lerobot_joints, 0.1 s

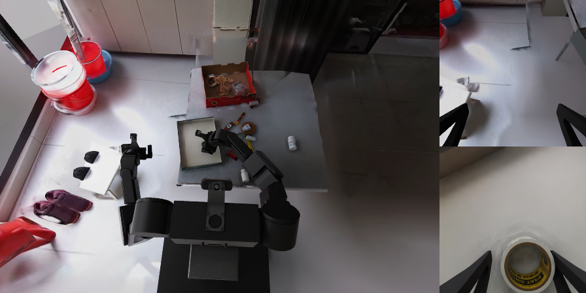R joints -44 4 52 -62 -35 35 60, 488 82 25, 13 49 -86, 97 -26 0, 62. L joints 2 -23 20 102 26 -13 -59, 432 408 100, 78 3 -62, 2 -100 -3, 99. Camera -160 -11 1255, 47 1 -88, 4 -100 1
{"right_j1.pos": -44.3, "right_j2.pos": 4.3, "right_j3.pos": 51.5, "right_j4.pos": -61.5, "right_j5.pos": -35.3, "right_j6.pos": 34.7, "right_j7.pos": 59.6, "right_grip.pos": 62, "left_j1.pos": 1.6, "left_j2.pos": -23.0, "left_j3.pos": 20.1, "left_j4.pos": 101.6, "left_j5.pos": 25.6, "left_j6.pos": -12.9, "left_j7.pos": -58.7, "left_grip.pos": 99}

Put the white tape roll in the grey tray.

{"right_j1.pos": -44.3, "right_j2.pos": 4.1, "right_j3.pos": 51.5, "right_j4.pos": -61.1, "right_j5.pos": -35.2, "right_j6.pos": 34.6, "right_j7.pos": 59.8, "right_grip.pos": 62, "left_j1.pos": 1.6, "left_j2.pos": -23.0, "left_j3.pos": 20.1, "left_j4.pos": 101.6, "left_j5.pos": 25.6, "left_j6.pos": -12.9, "left_j7.pos": -58.7, "left_grip.pos": 99}
